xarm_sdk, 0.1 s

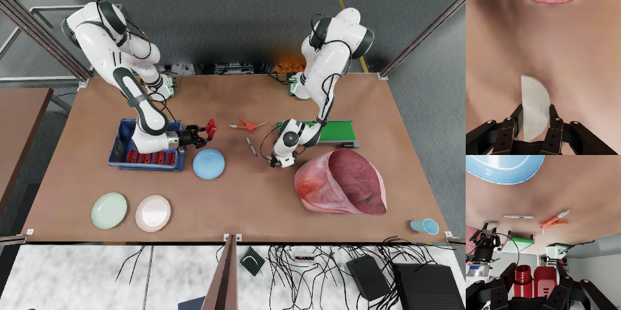R 447 -123 232, -41 77 -49, -88 -48 -2, 64. L 537 264 28, -2 0 -100, 91 -42 -2, 40. Camera 869 24 1056, -34 -1 -94, 0 100 -2
right.set_servo_cartesian([447.4, -123.3, 231.9, -177.7, 60.7, -59.4])
right.set_gripper_position(607)
left.set_servo_cartesian([537.1, 263.8, 28.4, -178.9, 0.5, 64.9])
left.set_gripper_position(380)

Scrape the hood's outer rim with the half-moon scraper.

right.set_servo_cartesian([447.3, -123.1, 231.9, -177.9, 60.8, -59.6])
right.set_gripper_position(230)
left.set_servo_cartesian([550.9, 259.8, 17.9, -180.0, 0.2, 65.2])
left.set_gripper_position(0)
